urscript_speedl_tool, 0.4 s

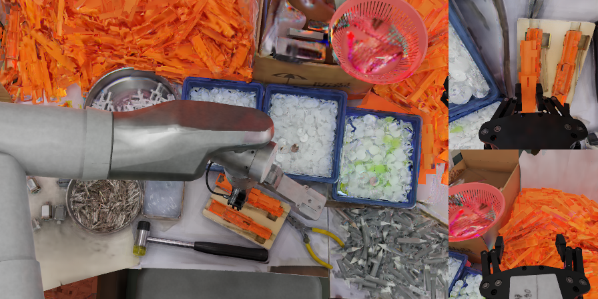R 377 818 318, -15 28 95, 99 -2 17, 70. L 39 1019 192, 7 100 -2, -42 1 -91, 18. Camera 1062, 0 97 25, 100 0 0

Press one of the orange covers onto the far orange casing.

speedl(in_tool([0.000, 0.000, 0.000, 0.00, 0.00, 0.00]), a=5) # right
rq_move(0) # right
speedl(in_tool([-0.003, 0.005, -0.029, -0.03, 0.06, 0.00]), a=5) # left
rq_move(215) # left
